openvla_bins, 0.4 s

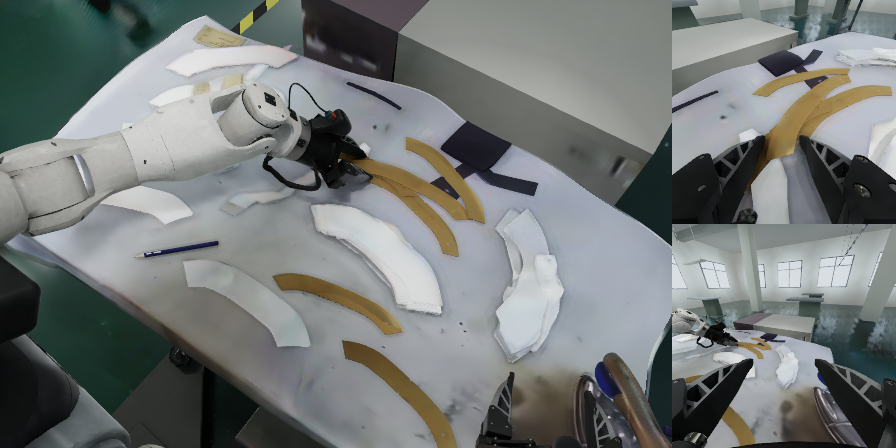R 233 189 720, 23 -67 71, 97 21 -11, 82. L 46 -105 1164, 73 23 65, 20 83 -52, 45. Camera 945, 0 -53 -85

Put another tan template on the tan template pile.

128 128 128 128 128 128 255 128 128 128 128 128 126 43
